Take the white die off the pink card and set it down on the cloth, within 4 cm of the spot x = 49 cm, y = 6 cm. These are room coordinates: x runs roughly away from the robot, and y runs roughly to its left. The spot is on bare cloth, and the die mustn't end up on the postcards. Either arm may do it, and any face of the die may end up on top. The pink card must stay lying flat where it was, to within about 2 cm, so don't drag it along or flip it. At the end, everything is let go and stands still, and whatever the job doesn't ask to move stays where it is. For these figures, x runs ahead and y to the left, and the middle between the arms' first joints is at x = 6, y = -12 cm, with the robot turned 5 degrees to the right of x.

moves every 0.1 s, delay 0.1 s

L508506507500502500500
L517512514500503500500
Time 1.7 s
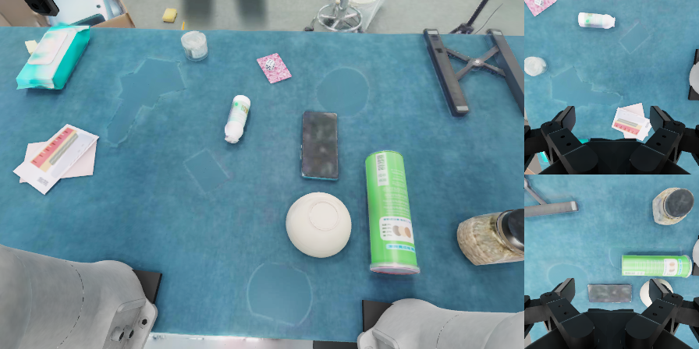C565 R571549322500600501490501400085e558463204 L447547335500600501489501401085e433463217

L532523527500506500492
L544532536499509500492
L556541545498510499490
L562547551497511499495
L564551554496511499491
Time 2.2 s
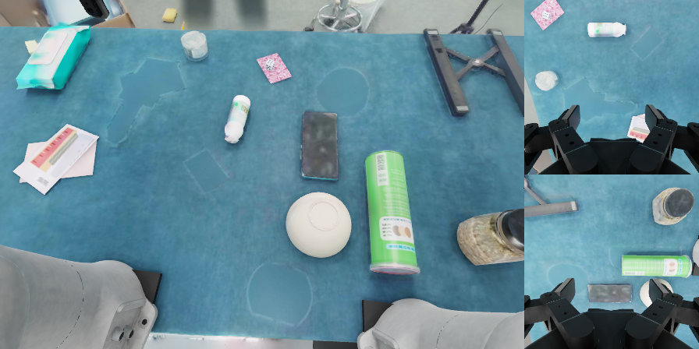C565 R571549322500600501490501400085e558463204 L458554344499600504480504402073e434459229

L565553556496511499494
L564554556496511499491
L564555556496511499494
L563557555497511499491
L561559555497511500494
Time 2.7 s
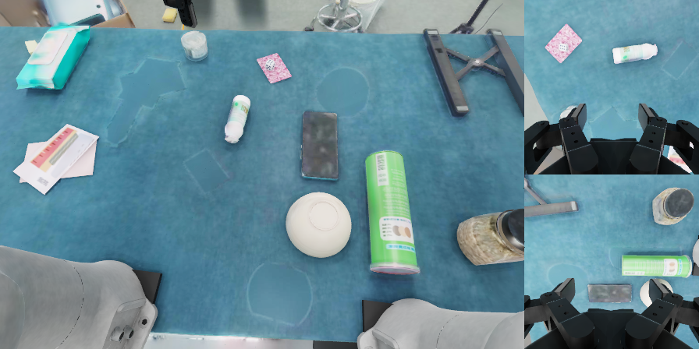C565 R571549322500600501490501400085e558463204 L480571361500600502466502406059e442456259

L558562554498512500491
L556565554498512501495
L550565549499512501500
L545565544499511501500
L534559535499508500500
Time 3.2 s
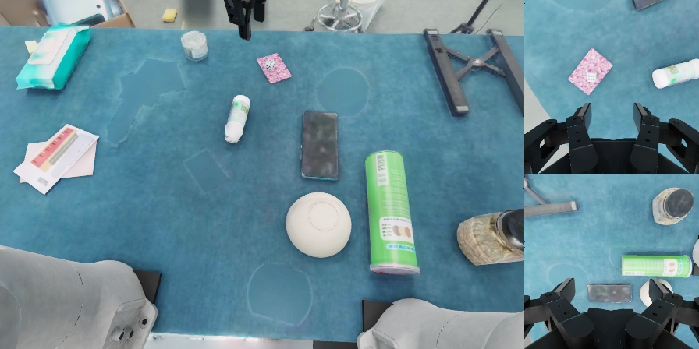C565 R571549322500600501490501400085e558463204 L499591376500600500454500411049e452464288

L526553528500506500500
L516541520500504500500
L510531514501503500500
L506519510
L504510507
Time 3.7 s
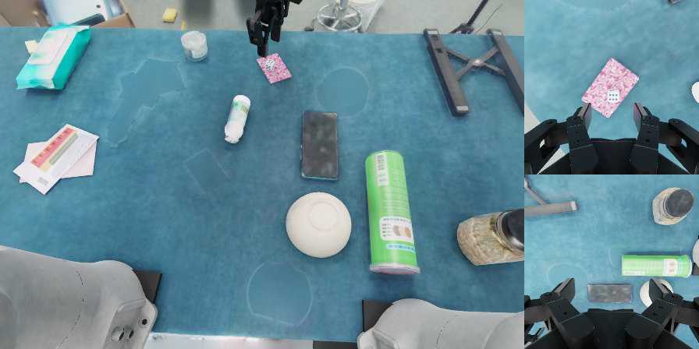C565 R571549322500600501490501400085e558463204 L506607383501600499450499413049e458474302

L503506506
L503504505
L502504504
L502505503
L502505503
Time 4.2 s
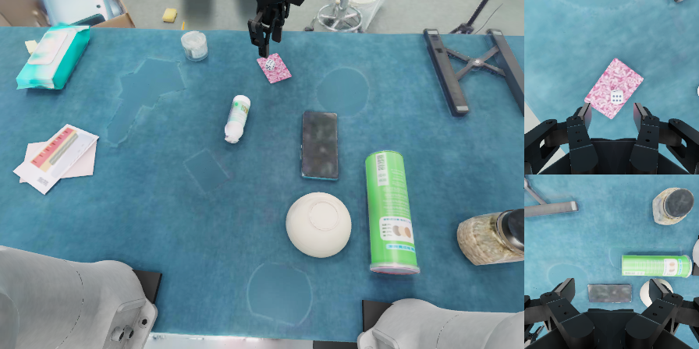C565 R571549322500600501490501400085e558463204 L507607384501600499450500413049e458475303

L502505503
L502505503
L502505503
L502505503
L502505503
L501505502
L500504502
L499502501
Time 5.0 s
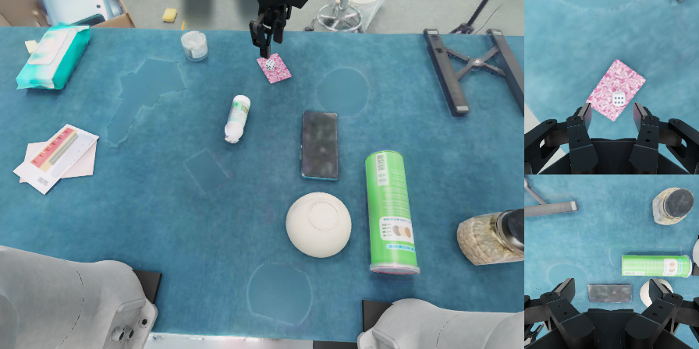C565 R571549322500600501490501400085e558463204 L507608384501600500449500414049e458475304

L498500501
L498499501
L498499501
L499499501
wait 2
L499503497
L498507493
L498515491
L497523489
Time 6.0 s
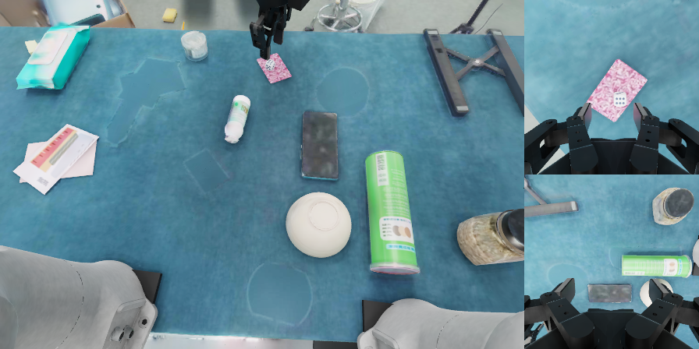C565 R571549322500600501490501400085e558463204 L507610385500600500448500414049e459476304

L497522490
L497519492
L497513494
L497507496
L498503496
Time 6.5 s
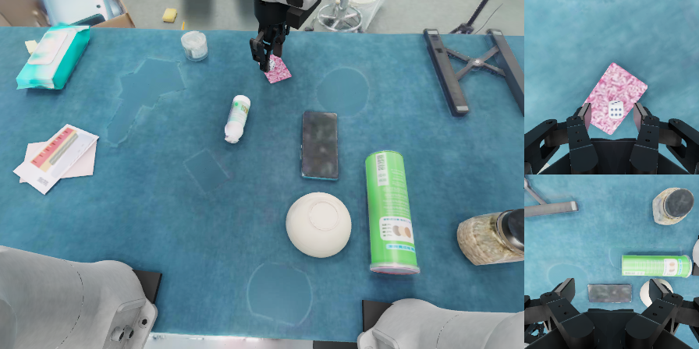C565 R571549322500600501490501400085e558463204 L507617383500600500447500415049e460479307

L498500496
L498499496
L498499496
L498499496
L498499496
L498499496
L498499496
L498498497
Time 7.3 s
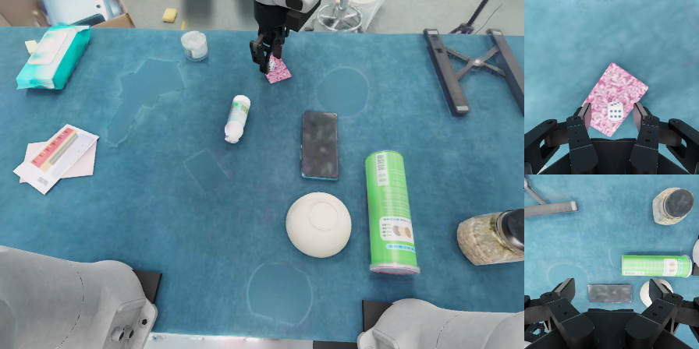C565 R571549322500600501490501400085e558463204 L507618383501600500448500415049e460479307

L498497498
L499497499
L499496499
L499497499
L499497499
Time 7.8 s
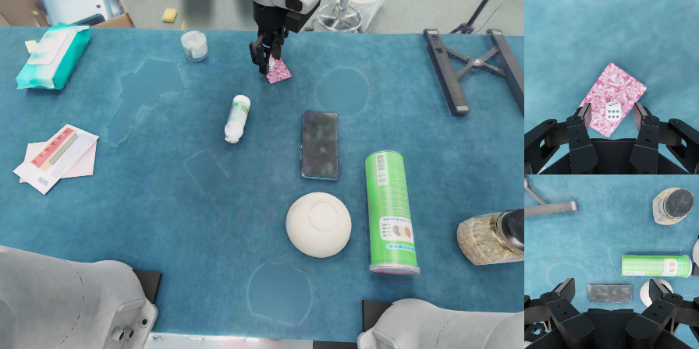C565 R571549322500600501490501400085e558463204 L507618382500600500449500414049e460479307

L499498499
L500498499
L500498499
hold
hold
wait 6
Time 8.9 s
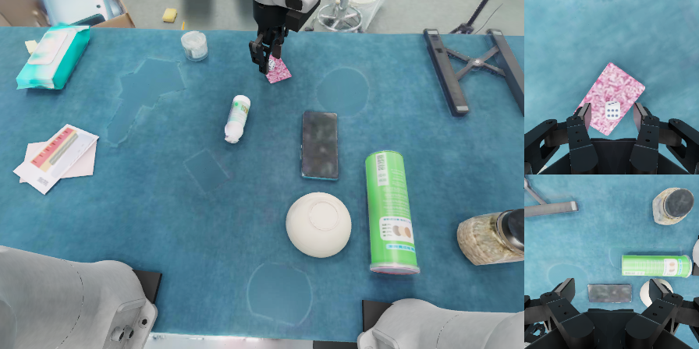C565 R571549322500600501490501400085e558463204 L507617382500600500449500414049e460479306

hold
L500501500499499501460
L500500500499499501460
L500500500499499500460
L499500500499500500465
L499500500499500500475
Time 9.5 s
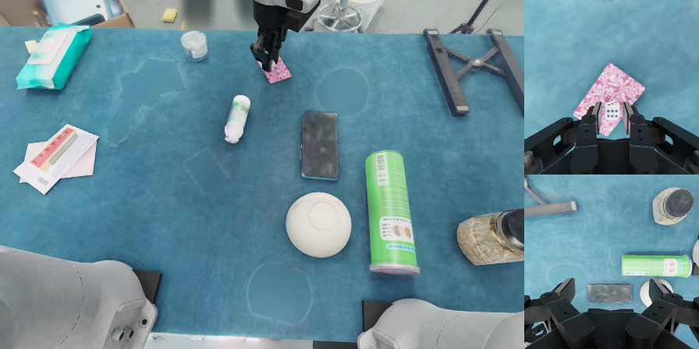C565 R571549322500600501490501400085e558463204 L507617382500600500449500414021e460478306

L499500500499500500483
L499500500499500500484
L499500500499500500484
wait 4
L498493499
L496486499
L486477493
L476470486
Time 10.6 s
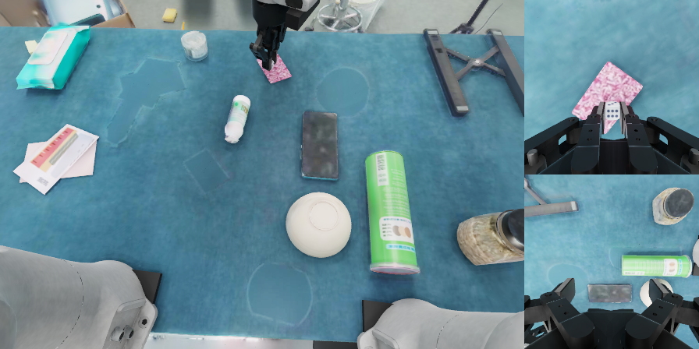C565 R571549322500600501490501400085e558463204 L506616382500600500449499414016e459477305

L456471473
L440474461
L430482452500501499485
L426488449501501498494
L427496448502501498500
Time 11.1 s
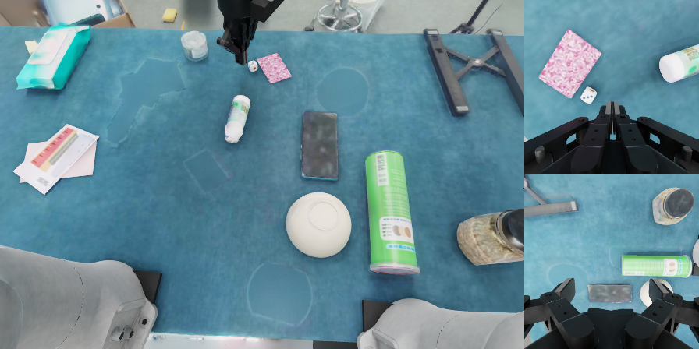C565 R571549322500600501490501400085e558463204 L488608373498600498450497413001e452469296

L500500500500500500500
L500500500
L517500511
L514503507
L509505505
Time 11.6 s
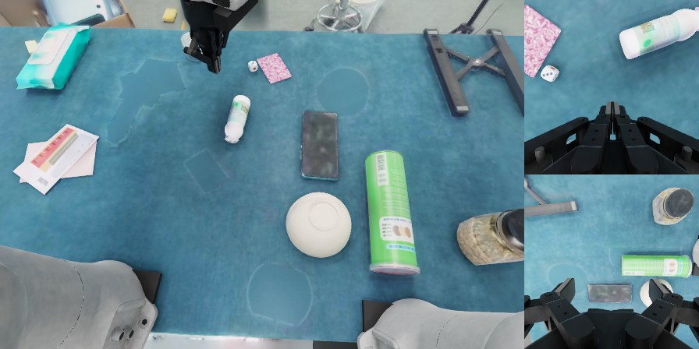C565 R571549322500600501490501400085e558463204 L477606367497600499450497413001e448464289

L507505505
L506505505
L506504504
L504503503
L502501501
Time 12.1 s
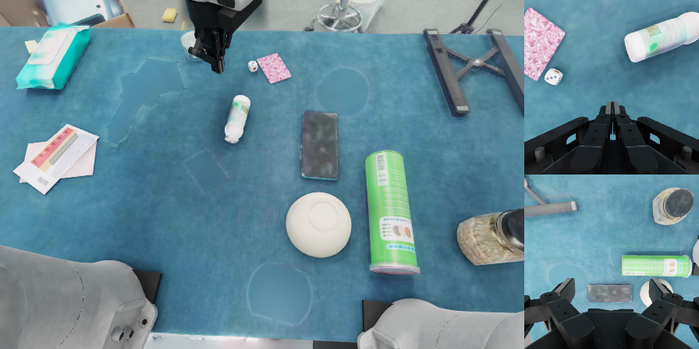C565 R571549322500600501490501400085e558463204 L479607368498600498450497413001e449465291

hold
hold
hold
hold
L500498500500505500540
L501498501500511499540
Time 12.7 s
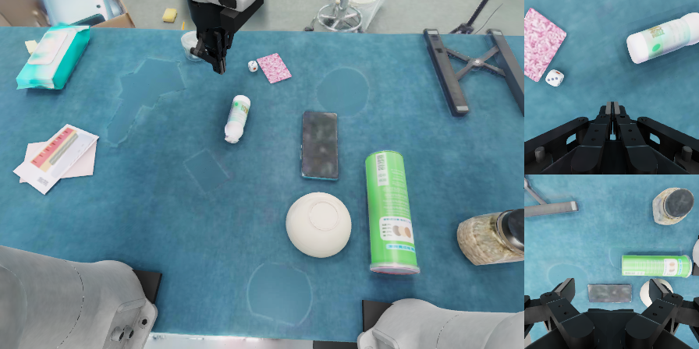C565 R571549322500600501490501400085e558463204 L479608368498600498450497413003e449465292

L503498503500516499540
L503499504500520499534
L504499506500521499525
L504500508500522499516
L515501518500522499507
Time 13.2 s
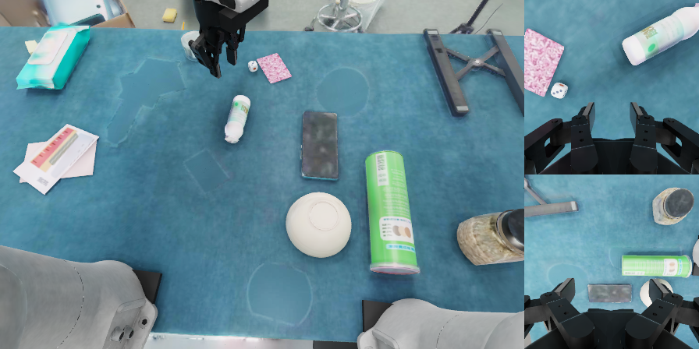C565 R571549322500600501490501400085e558463204 L482607369498600498436498423045e449466292

L526502528500522499500
L536508535500521498500
L541514538500521498500
L530523530500522498500
L518529521500522499500
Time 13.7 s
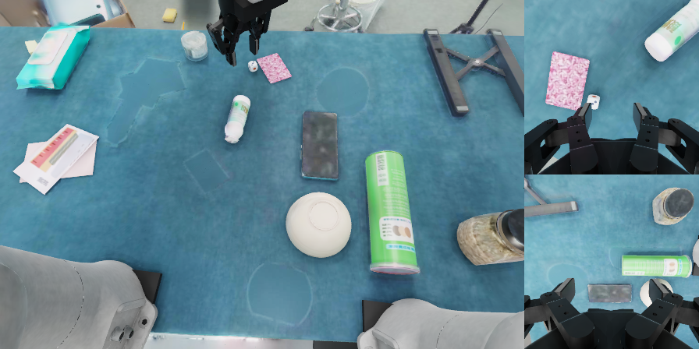C565 R571549322500600501490501400085e558463204 L493607377500600500420499441048e451469298

L507528513500516499500
L502524509500511499500
L500516508501507499500
L499511508502505499500
L499506508502504499500
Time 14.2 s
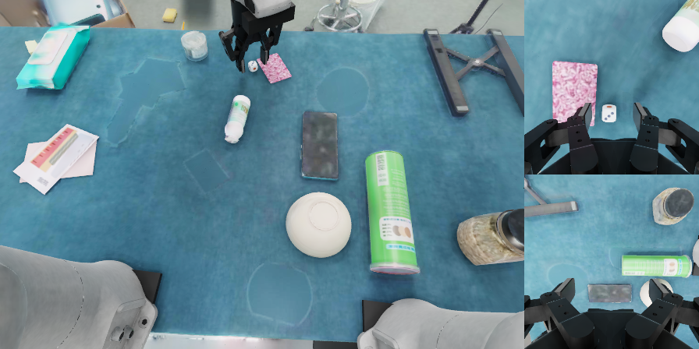C565 R571549322500600501490501400085e558463204 L497616379499600497412498452048e453476306

L499503507502503499500
L498501507502503499500
L498501506502503499500
L498501506502503499500
L498501505502503499500
L498501505502503499500
L498501505502503499500
L498501505502503499500
L498501505502503499500
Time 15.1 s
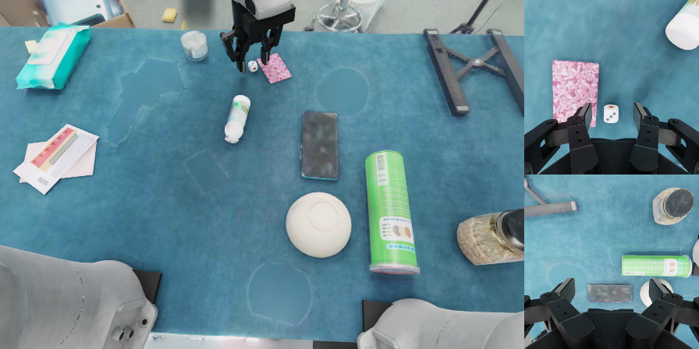C565 R571549322500600501490501400085e558463204 L497617380499600497412498452048e454476306

L497501505502503499500
L497501504
L497501502
L497501501
L498501501
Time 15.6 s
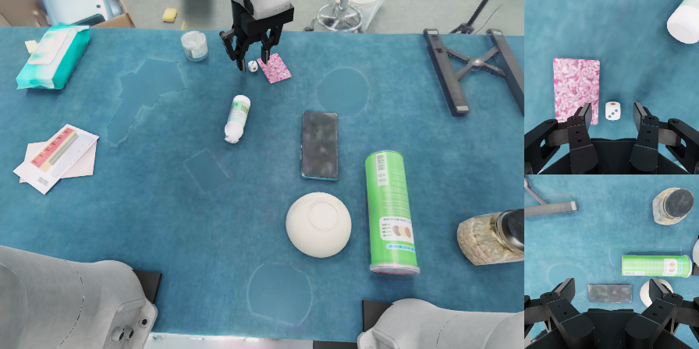C565 R571549322500600501490501400085e558463204 L497617381500600499411499455048e454477307

L498501500
L498501500
hold
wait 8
L500500498500500500490
L500501498500500500490
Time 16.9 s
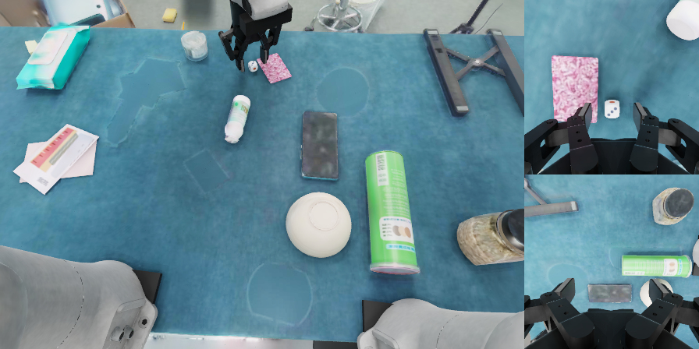C565 R571549322500600501490501400085e558463204 L496617382500600499411500455046e453477307

L500501499500500500460
L500501499500500500462
L500500499500500500466
L500500499500500500476
L500500499500500500484
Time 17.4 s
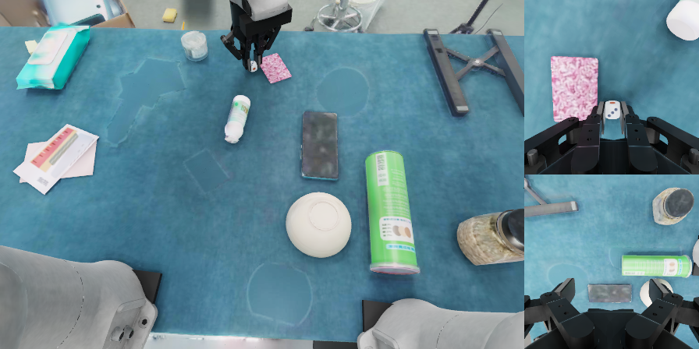C565 R571549322500600501490501400085e558463204 L496618382500600499411500455017e453476307

L500500499500500500484
L500500499500500500484
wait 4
L498492498
L496485496
L485476488
L473468480
L454467464
L439469451
L430477441
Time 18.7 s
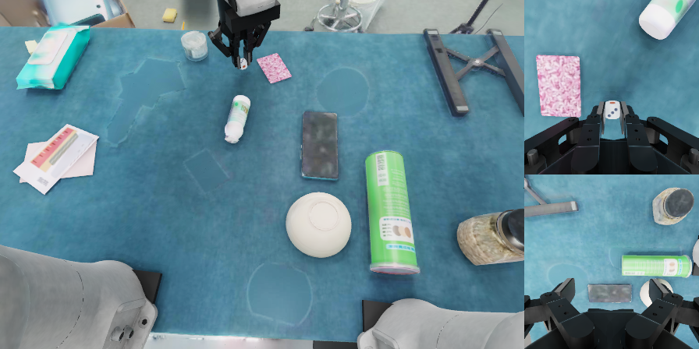C565 R571549322500600501490501400085e558463204 L488613378499600500410499456017e450472302

L426485436
L434494440
L444500447
L460506460
L472510471
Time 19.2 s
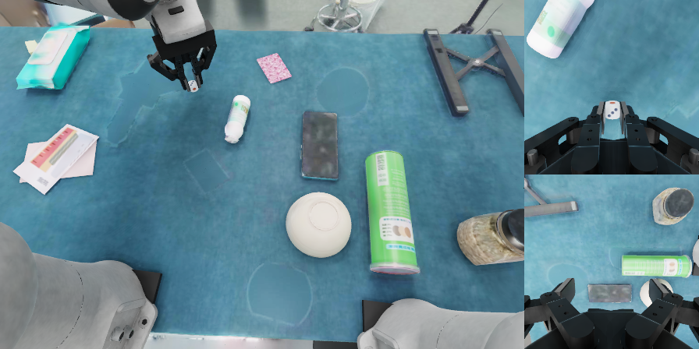C565 R571549322500600501490501400085e558463204 L463612359499600499410499456017e442463289

L484510482
L491510490
L496507497
L498506501
L498505502
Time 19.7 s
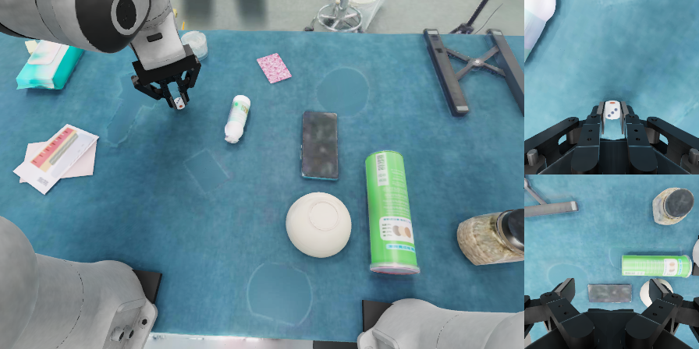C565 R571549322500600501490501400085e558463204 L457616353500600499411500455017e441462288

L499503503
L499502503
L499502503
L499501503
L499501503
L499501503
L499501503
L499501503
L499501503
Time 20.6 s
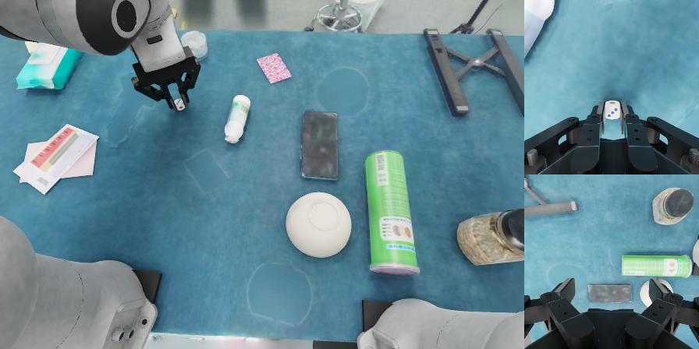C565 R571549322500600501490501400085e558463204 L457617353500600499411500455017e441463288

L500501503
L501501502
L502501502
L502501502
L502500502
L501500502
L501500502500500500519
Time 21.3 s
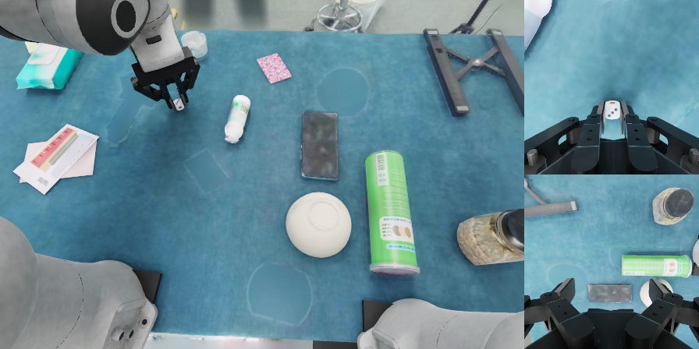C565 R571549322500600501490501400085e558463204 L457617353500600499411500455017e441463289

L501500501500500500519
L501498501500500500533
L502497501500500500524
L502487501500500500531
L501476501500500500522
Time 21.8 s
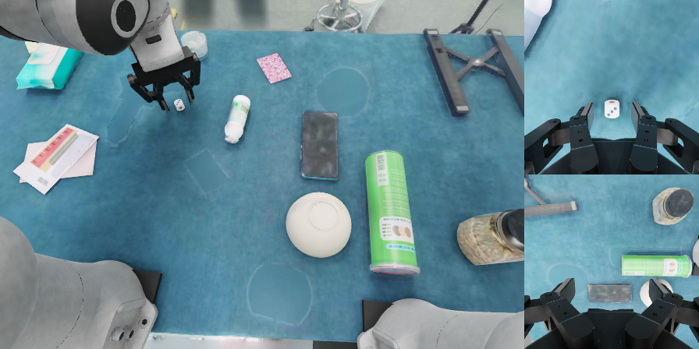C565 R571549322500600501490501400085e558463204 L457617353500600499411500455048e441462288

L501460500500500500527
L501445498499499500518
L502440496499499500515
L501441494499499500506
L501458492
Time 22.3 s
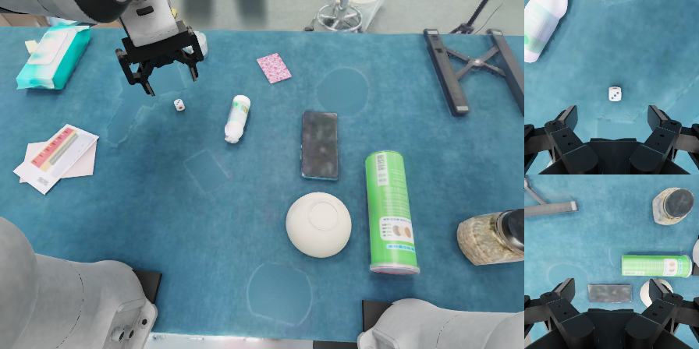C565 R571549322500600501490501400085e558463204 L457606355500600500410500455082e441459280

L501474491
L502487490
L502495489
L502497489
L502496489
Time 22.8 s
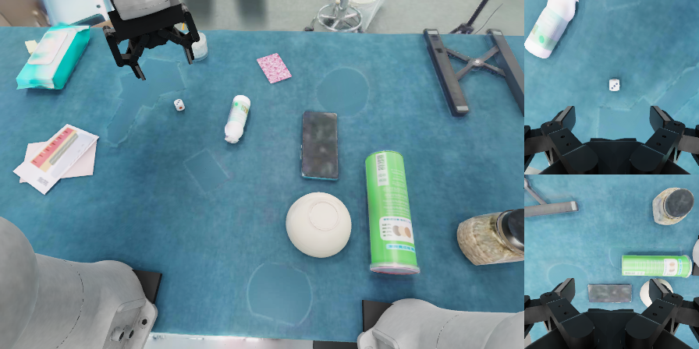C565 R571549322500600501490501400085e558463204 L456598356499600501410500456085e442457271

L503496489
L503496489
L503496489
L502496489
L502496489
L501496491
L500495493
L500495493
L500495493
L500495493
L500495493
L500495493
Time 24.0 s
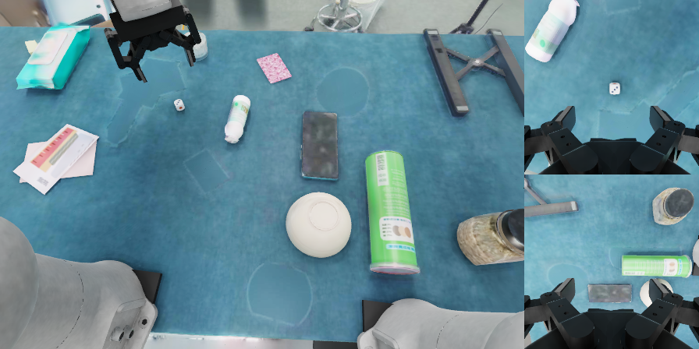C565 R571549322500600501490501400085e558463204 L457598355500600500411500455085e442457271

L499495494
L498496496
L498498498
hold
hold
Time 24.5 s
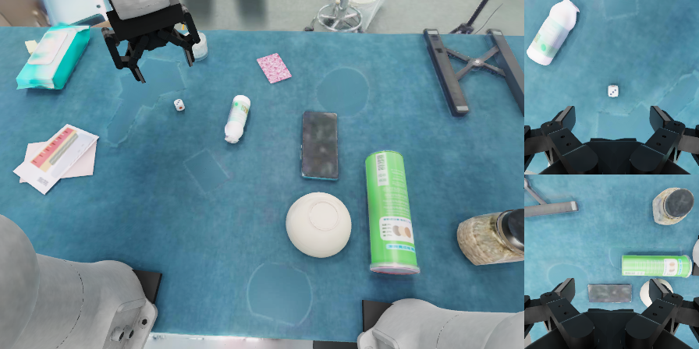C565 R571549322500600501490501400085e558463204 L457597353500600499411500455085e442456269

hold
hold
hold
hold
hold
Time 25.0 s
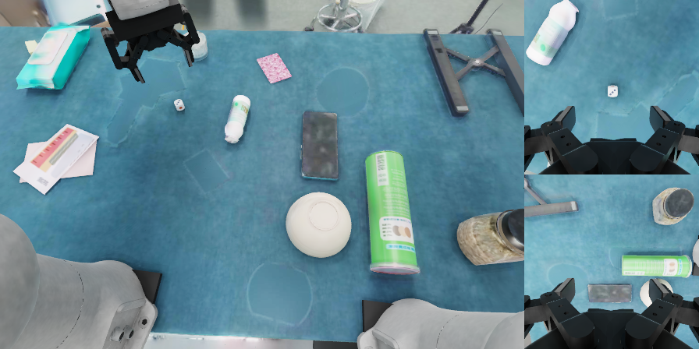C565 R571549322500600501490501400085e558463204 L457597353500600499411500455085e442456269

hold
hold
hold
hold
hold
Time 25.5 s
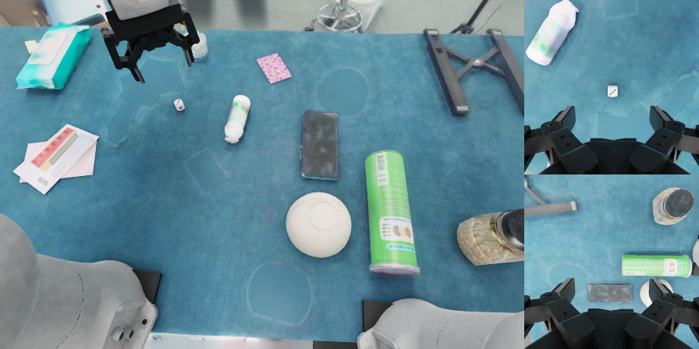C565 R571549322500600501490501400085e558463204 L457597353500600499411500455085e442456269

hold
hold
hold
hold
hold
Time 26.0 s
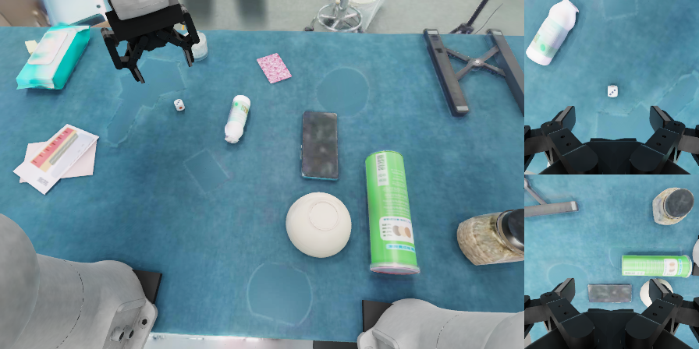C565 R571549322500600501490501400085e558463204 L457597353500600499411500455085e442456269

done
